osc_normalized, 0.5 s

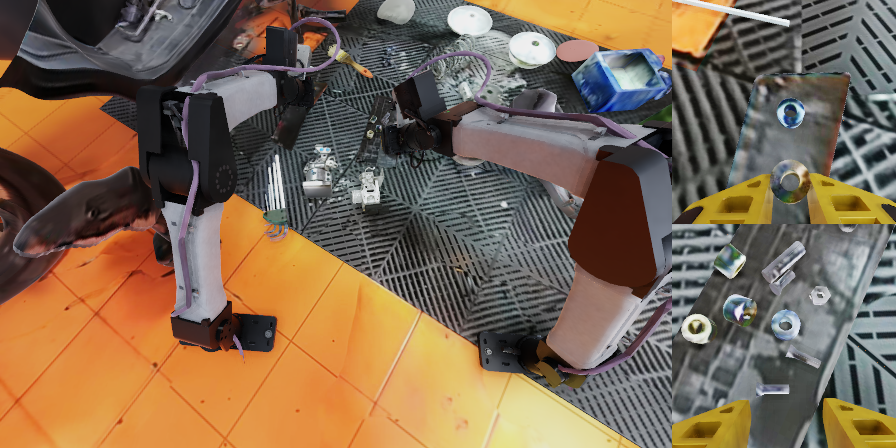R 479 -44 40, 55 15 -82, 26 -97 0, 37. L 622 213 44, 69 -10 -72, -13 -99 0, 17. Camera 75 68 565, 30 5 -95, 7 -100 -3

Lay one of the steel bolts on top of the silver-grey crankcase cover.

[0.019, 0.043, -0.080, 0.000, 0.001, 0.000, 0.21, 0.030, 0.020, -0.068, 0.001, 0.004, 0.001, 1.00]
